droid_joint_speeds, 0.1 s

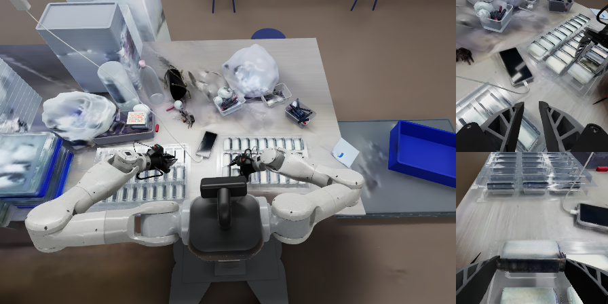R joints -39 -30 5 -109 38 11 31, 317 -29 72, 4 77 -64, 100 -4 1, 72. L joints 69 18 -43 -125 -76 14 -24, 339 234 201, 41 -59 -70, -75 -65 11, 18. Camera -164 -14 1232, 46 0 -89, -3 -100 -2

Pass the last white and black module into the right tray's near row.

[-0.03, 0.01, 0.01, 0.01, -0.01, 0.01, 0.00, 0.60, 0.06, -0.06, -0.06, 0.28, 0.05, -0.15, -0.20, 0.76]
